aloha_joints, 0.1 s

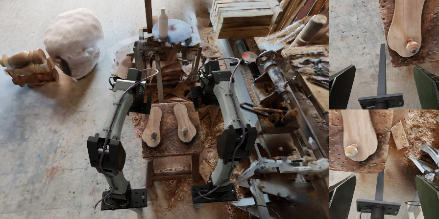R joints 1 104 105 -75 -3 -6, 360 -197 204, 28 6 -96, 14 -99 -2, 87. L joints -13 102 100 -71 0 -2, 352 132 193, 30 -5 -95, -18 -98 0, 87. Camera -118 26 952, 54 -3 -84, -6 -100 0
[-0.219, 1.776, 1.753, -1.239, -0.008, -0.038, 1.00, 0.021, 1.807, 1.838, -1.313, -0.051, -0.111, 1.00]

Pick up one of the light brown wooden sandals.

[-0.278, 1.904, 1.803, -1.196, -0.027, -0.092, 1.00, 0.064, 1.918, 1.897, -1.277, -0.033, -0.091, 1.00]
